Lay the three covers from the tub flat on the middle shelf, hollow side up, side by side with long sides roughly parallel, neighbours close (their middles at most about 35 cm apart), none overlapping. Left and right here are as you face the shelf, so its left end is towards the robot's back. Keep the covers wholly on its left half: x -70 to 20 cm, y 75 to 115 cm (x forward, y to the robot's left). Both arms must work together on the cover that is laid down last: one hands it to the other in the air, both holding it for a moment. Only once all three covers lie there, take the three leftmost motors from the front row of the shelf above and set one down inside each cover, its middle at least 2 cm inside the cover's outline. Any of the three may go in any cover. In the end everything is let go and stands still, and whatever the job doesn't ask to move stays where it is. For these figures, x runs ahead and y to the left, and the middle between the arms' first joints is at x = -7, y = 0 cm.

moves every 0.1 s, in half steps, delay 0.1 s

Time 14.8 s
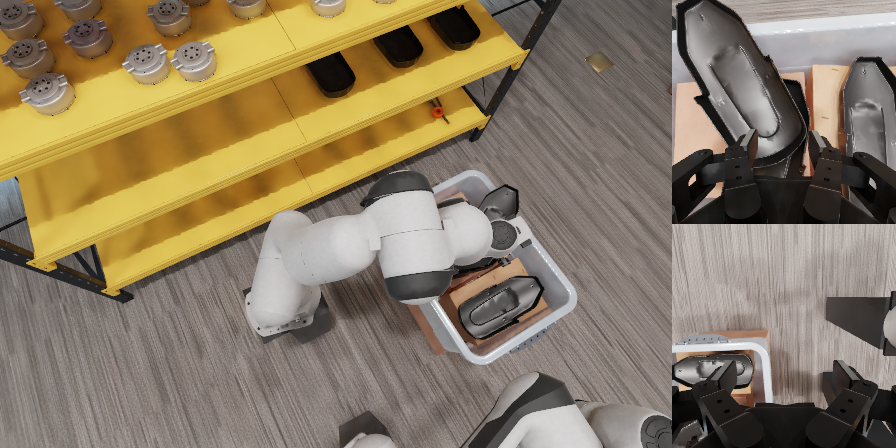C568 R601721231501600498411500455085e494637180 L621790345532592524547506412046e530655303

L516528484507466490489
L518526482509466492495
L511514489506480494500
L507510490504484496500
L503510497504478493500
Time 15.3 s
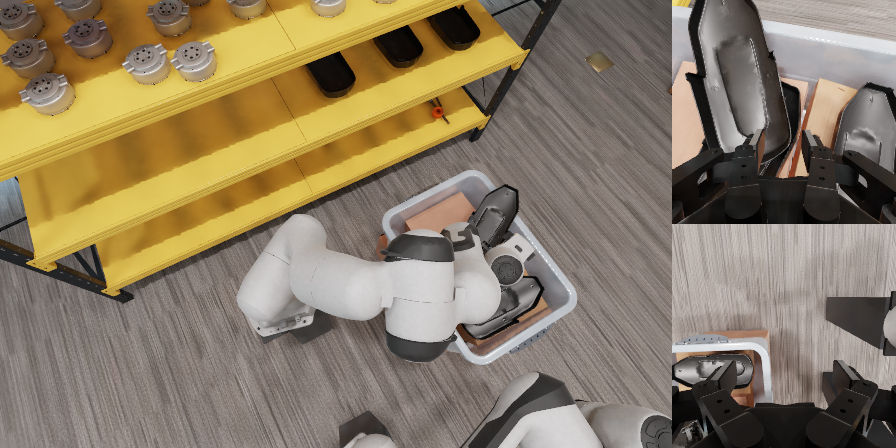C568 R601721231501600498411500455085e494637180 L624796340532588536569505428034e535667282

L504514490507480496500
L506514480506488497500
L504506493503490497500
L503504503503488497500
L504510493503488497500
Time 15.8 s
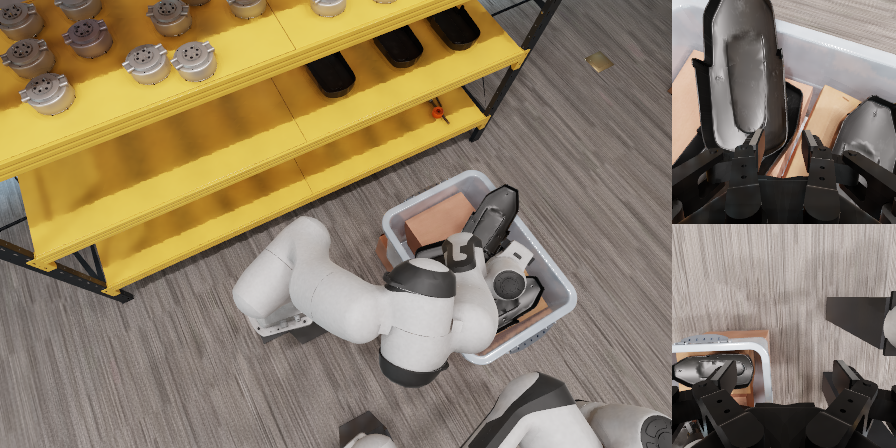C568 R601721231501600498411500455085e494637180 L625798338530585543578504438034e534673272

L503512483506488497500
L501508490506488497500
L501504499503492497500
hold
L500498506
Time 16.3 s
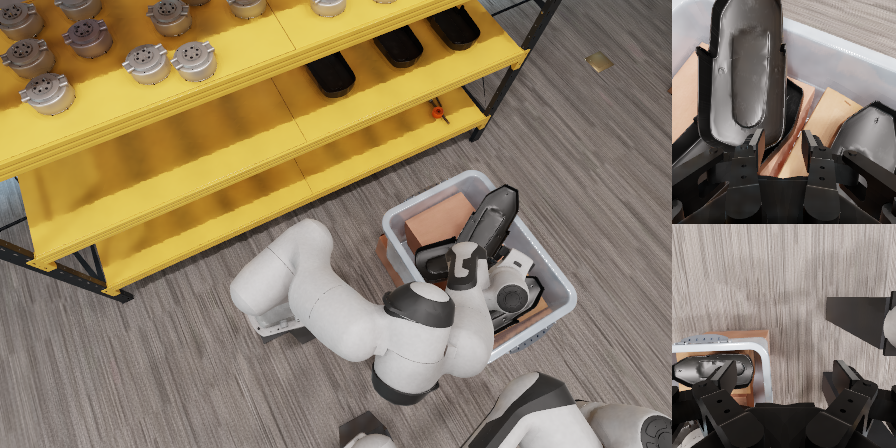C568 R601721231501600498411500455085e494637180 L626800336528583548584504445034e533679265

hold
hold
hold
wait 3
L508524514
L518546527503500500500
